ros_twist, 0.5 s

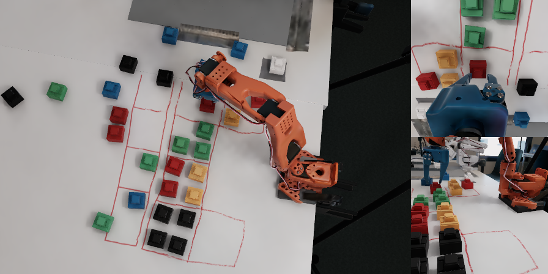R 199 -132 39, -1 -2 -100, 100 -3 -1, 27. Camera 150 212 896, 4 -29 -96, -99 -15 0

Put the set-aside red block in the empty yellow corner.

twist: {linear: {x: -0.001, y: 0.000, z: -0.001}, angular: {x: 0.00, y: 0.01, z: 0.00}}
gripper: {position: 0.025}
